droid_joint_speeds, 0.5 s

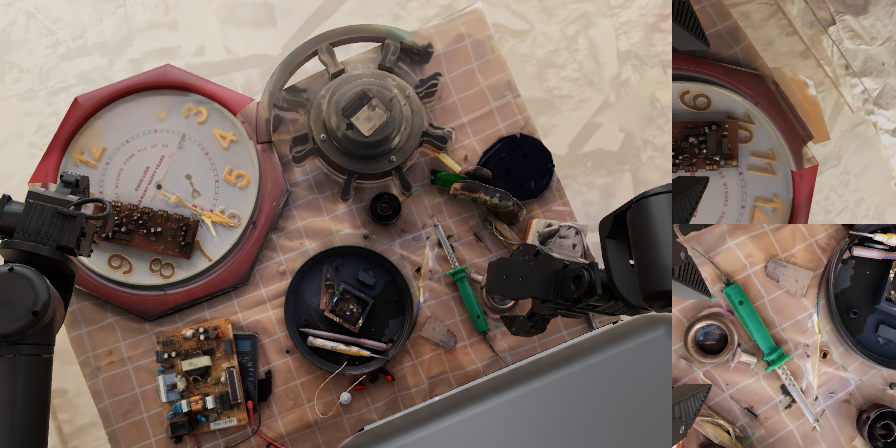R joints -2 -70 67 -127 -42 46 -15, 127 -244 59, 9 15 -98, 85 -52 0, 79. L joints -13 36 -22 -89 108 13 80, 453 344 125, 14 20 -97, 82 -57 0, 108. Camera 166 37 992, 17 -7 -98, -38 -92 0

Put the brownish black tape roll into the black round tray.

[-0.01, 0.03, 0.03, 0.04, 0.10, 0.00, 0.08, 0.36, 0.00, 0.00, 0.00, 0.00, 0.00, 0.00, 0.00, 0.00]
